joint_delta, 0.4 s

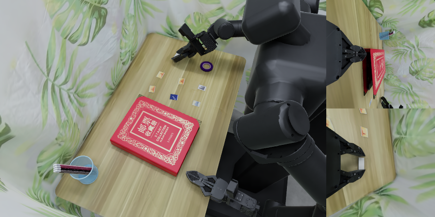R joints 18 -44 3 -118 -68 39 -40, 410 -345 24, 63 -10 -77, -15 -99 1, 53. L joints 56 15 -3 -81 10 -60 -5, 133 258 38, 97 -17 -17, -17 -99 0, 0. Camera 140 525 982, 19 -47 -86, -93 -37 0

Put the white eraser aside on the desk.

R498500507515509495520460 L496525476504497495536501
